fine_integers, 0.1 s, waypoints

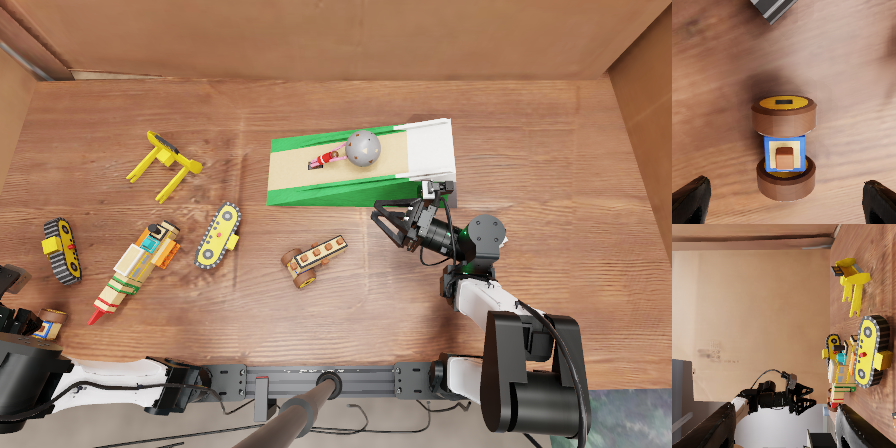R 299 -113 203, 41 91 1, 0 1 -100, 44. L 123 570 113, 11 -3 -99, -30 -95 0, 72. Camera 53 -33 850, 33 0 -95, -1 -100 0
29887,-11333,20274,-15389,3302,-3251,4415,12276,57016,11254,30858,-4685,1772,7152

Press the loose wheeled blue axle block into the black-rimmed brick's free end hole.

29921,-11349,20383,-15364,3236,-3355,4482,10857,57656,10358,30979,-4506,959,7192
